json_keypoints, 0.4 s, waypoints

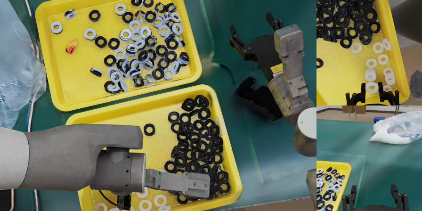R 465 -245 141, 95 11 -28, 12 -99 3, 70. L 219 67 66, -1 0 -100, -96 28 1, 26. Camera 122 27 1098, 23 -5 -97, -22 -97 0
{"right": {"points": [350.9, -258.2, 174.8, 459.7, -200.3, 139.8, 470.8, -289.6, 142.3]}, "left": {"points": [219.8, 67.4, 186.3, 196.8, 73.4, 66.5, 240.5, 60.6, 66.1]}}

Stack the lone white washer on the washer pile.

{"left": {"points": [220.8, 66.7, 178.4, 202.6, 72.0, 58.4, 238.7, 61.3, 58.4]}}
